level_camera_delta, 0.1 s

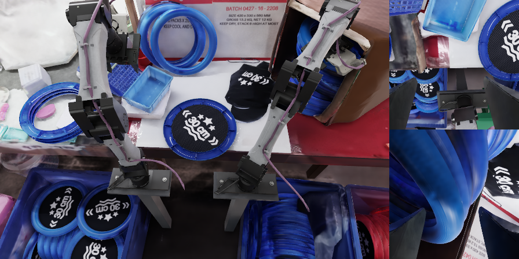R 411 607 703, 28 92 28, -81 38 -44, 69. L -254 561 598, 4 90 43, 100 -1 -8, 87. Camera 872, -3 84 53, 100 4 0

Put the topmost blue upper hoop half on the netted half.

R492494497501497501499
